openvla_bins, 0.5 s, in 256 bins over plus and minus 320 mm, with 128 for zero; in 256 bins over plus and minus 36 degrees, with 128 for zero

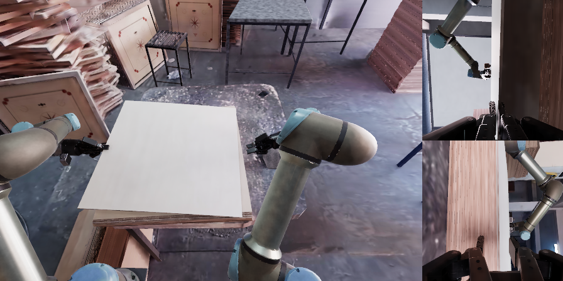R 182 39 1026, -96 28 -6, -14 -64 -76, 35. L -479 34 983, 100 2 8, -7 64 76, 5. Camera 895, -2 -64 -77

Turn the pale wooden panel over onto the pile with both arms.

128 128 128 128 128 128 102 140 128 127 128 128 128 1
